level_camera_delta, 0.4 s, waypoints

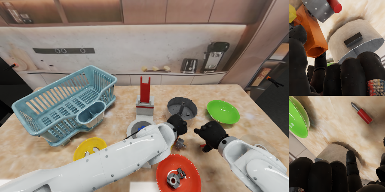R 277 540 243, 5 100 6, 11 6 -99, 63, tips -26 -115 192, -20 -186 191, -10 -141 106, 3 -138 95, 18 -131 88. L 147 536 265, 20 97 -11, 54 -2 84, 25, tips -4 135 182, -2 172 178, -14 141 92, 4 140 85, 17 139 82. Camera 615, 0 71 70, 100 0 0

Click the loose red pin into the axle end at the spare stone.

R510527503496491477502t500500500i500500500l500500500 L499502499500500501481t500500500i500500500m500500500
